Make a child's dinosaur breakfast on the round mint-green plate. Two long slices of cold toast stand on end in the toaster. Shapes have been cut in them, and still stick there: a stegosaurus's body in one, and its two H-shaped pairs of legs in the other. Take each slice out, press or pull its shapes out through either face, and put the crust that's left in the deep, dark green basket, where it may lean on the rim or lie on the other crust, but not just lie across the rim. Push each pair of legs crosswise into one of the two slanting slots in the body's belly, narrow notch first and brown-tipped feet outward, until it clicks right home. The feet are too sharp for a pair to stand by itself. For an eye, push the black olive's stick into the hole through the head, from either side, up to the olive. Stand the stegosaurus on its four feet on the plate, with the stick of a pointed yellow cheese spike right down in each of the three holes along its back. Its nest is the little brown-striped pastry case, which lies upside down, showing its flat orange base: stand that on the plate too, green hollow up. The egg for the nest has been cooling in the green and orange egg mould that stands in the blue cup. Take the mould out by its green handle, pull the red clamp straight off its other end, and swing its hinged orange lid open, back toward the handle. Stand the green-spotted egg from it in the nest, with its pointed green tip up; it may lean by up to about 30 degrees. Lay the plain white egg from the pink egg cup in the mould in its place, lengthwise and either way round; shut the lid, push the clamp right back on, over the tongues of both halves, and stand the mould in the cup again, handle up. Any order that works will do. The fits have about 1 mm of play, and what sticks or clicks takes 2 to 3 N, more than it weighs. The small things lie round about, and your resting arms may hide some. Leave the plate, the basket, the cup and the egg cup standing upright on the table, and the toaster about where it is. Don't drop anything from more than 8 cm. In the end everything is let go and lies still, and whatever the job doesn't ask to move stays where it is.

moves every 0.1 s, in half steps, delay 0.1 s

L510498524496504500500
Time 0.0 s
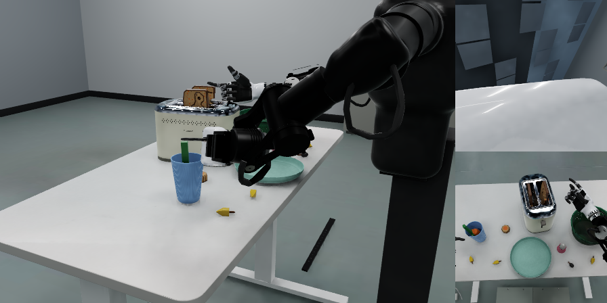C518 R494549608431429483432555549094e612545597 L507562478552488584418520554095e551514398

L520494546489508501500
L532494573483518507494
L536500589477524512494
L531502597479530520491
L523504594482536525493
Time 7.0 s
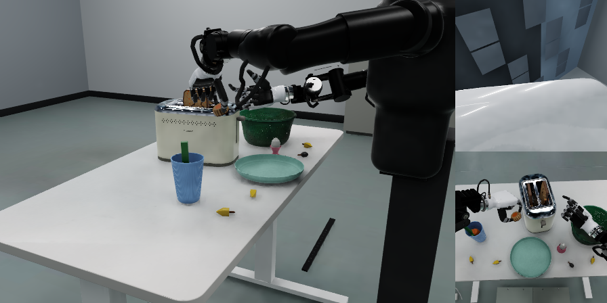C518 R511549593434428479426560529068e630547602 L497561543544586526461492592040e522515445

R530502463495486496495 L565446588509484461490
R527502470497488495500 L561456585504478460490
R524504473497490495500 L556464579500474462490
R518504479498492496500 L545474567499474469490
R517504482498494496500 L534478559499474473490
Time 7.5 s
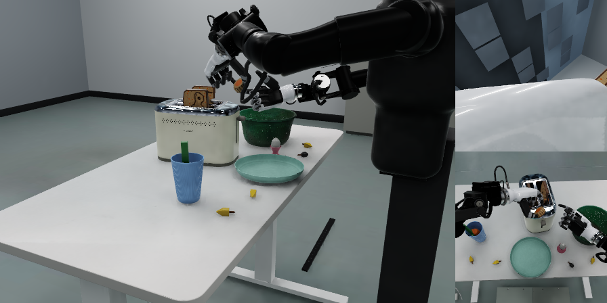C518 R518548584434430473425564519061e636545604 L510548563564564543442503581040e522518459

R513502486 L522484545500480482490
R510504490499496498500 L517490536501486488490e501482524
R504502495 L509492520502492495490e498480510
L498488508
L496494502
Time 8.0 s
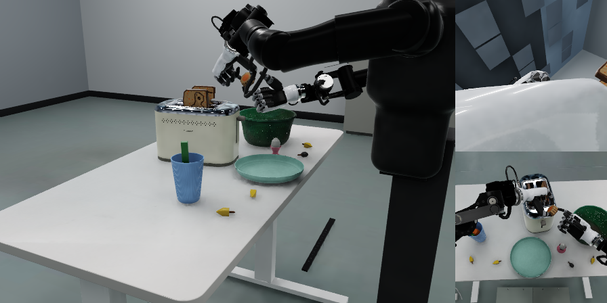C518 R521549581434431471425565515061e638544604 L515545573565554553431513571040e524517468

L499496503
L501496502
L500496500
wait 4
R493498488499498498500
R488496477
R487492475497496499500
R490492481
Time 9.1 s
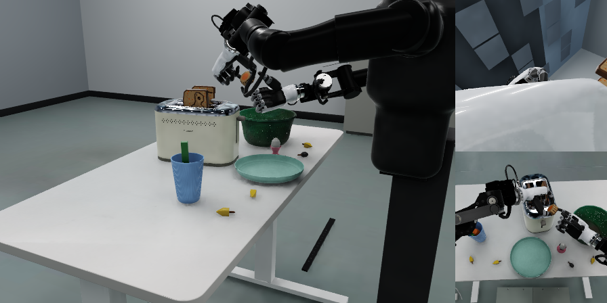C518 R520549579433432471426566514061e637545604 L515545573565554554430513571040e524517467

R492494484
R492494484
R493494486
R493494486
R493494486
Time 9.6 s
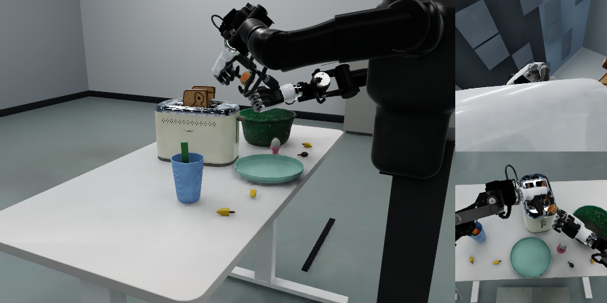C518 R517547575433432471426566513061e634545604 L515544573565554554430513571040e524517467

R494494489
R497496495500500500460
R498498496500500500460
R499500498500500500464
R499500498500500500464
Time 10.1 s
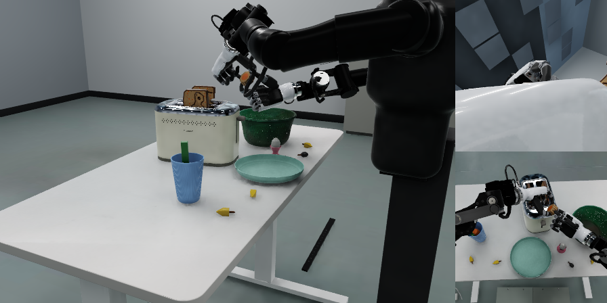C518 R517546574433431471426566513039e633545604 L515545573564555554430513571040e524517467

R499500498500500500464
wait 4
L501500502502502499532
L501500502502502499532
L501500502500500500525
L496502497498498501506
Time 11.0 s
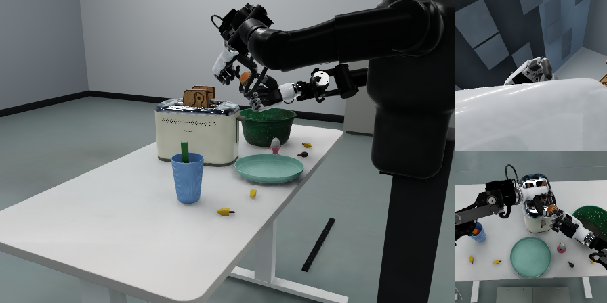C518 R516547573433432471426566513039e633545603 L515544573565554554431512571061e524517467

hold
hold
hold
R511510517 L495496498
R521518532 L493490495
R518524517509496500490 L489482492
